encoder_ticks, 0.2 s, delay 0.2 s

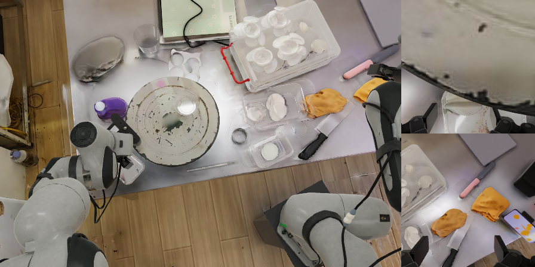R joints -31 -49 -21 -153 -18 124 4, 234 -624 351, 24 -24 -94, -71 -71 0, 89. L joints -2 20 -16 -137 6 158 51, 475 127 24, 1 -8 -100, -96 -27 1, 76. Camera 143 -4 1302, 20 -11 -97, -47 -88 0
1692,1486,1811,303,1847,3464,2099,89,2030,2274,1862,488,2116,3843,2633,76

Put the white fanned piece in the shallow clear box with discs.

1692,1486,1811,303,1847,3464,2099,90,2026,2290,1865,492,2117,3858,2633,76
